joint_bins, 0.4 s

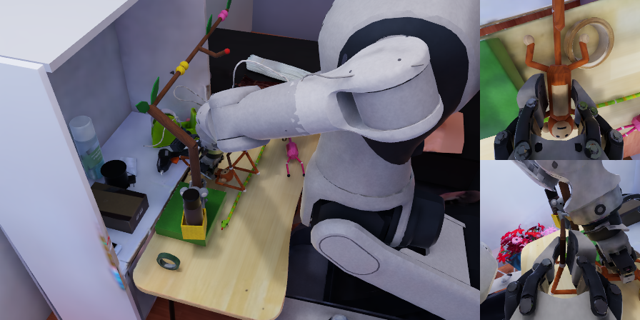R joints -89 -53 50 -72 -71 -52 -41, 325 -62 161, 31 94 16, 92 -25 -31, 8. L joints 29 -98 28 -47 -34 29 -24, 422 -58 29, 20 -19 -96, -23 -96 14, 33. Camera 53 802 957, 22 -69 -69, -95 -30 0

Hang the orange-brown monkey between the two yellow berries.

133 139 111 119 228 117 195 0 124 132 127 119 127 132 129 0
